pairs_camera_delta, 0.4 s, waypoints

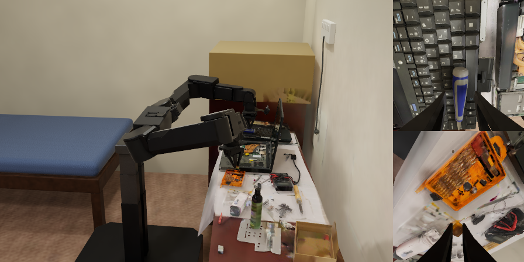R 164 140 1701, 16 94 29, 80 -30 52, 12. L 287 -27 2189, 5 94 34, -28 34 -90, 37. Base. Camera 807, 0 -94 -34

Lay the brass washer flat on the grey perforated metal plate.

R: position x=-1 y=-7 z=-61 rotation rx=-0.3 ry=-3.8 rz=-3.5 grip=-12 | L: position x=-8 y=-20 z=-5 rotation rx=-1.7 ry=+2.6 rz=-6.9 grip=+1 | base forward=+0 left=+0 turn_left=+0.0
